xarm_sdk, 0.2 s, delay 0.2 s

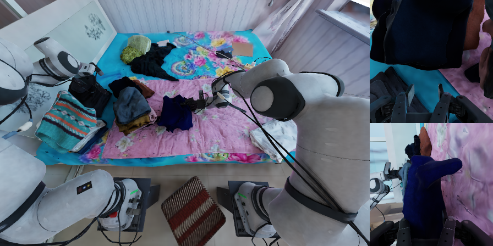R 573 47 73, -3 98 -18, -4 -18 -98, 50. L 640 629 152, 12 -8 -99, -67 -74 -2, 50. Camera 75 5 715, 48 3 -88, 3 -100 -2
right.set_servo_cartesian([572.8, 47.0, 73.1, -100.5, 2.7, 1.5])
right.set_gripper_position(477)
left.set_servo_cartesian([640.1, 629.5, 152.5, -178.9, -8.4, -42.0])
left.set_gripper_position(476)

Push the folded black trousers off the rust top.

right.set_servo_cartesian([571.0, 39.2, 103.9, -100.5, 2.8, 1.9])
right.set_gripper_position(98)
left.set_servo_cartesian([638.1, 630.4, 137.0, -178.7, -8.4, -42.2])
left.set_gripper_position(471)
